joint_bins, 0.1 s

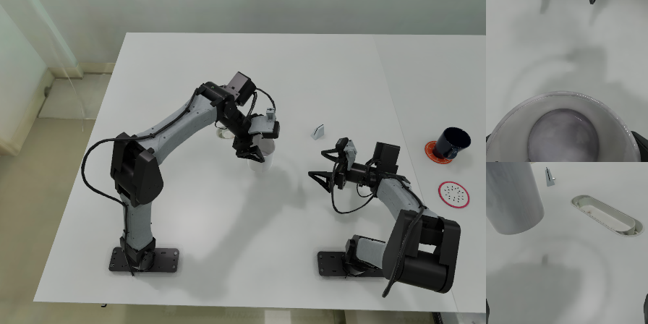R joints -13 70 29 -11 -67 -39, 268 -213 141, 44 84 -31, 84 -51 -18, 98. L joints -38 112 105 -63 35 55, 289 -38 195, -13 -62 -78, -98 17 3, 80. Camera -165 7 899, 50 2 -87, 2 -100 0

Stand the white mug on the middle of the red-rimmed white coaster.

133 132 129 133 126 128 255 128 130 131 124 128 129 190
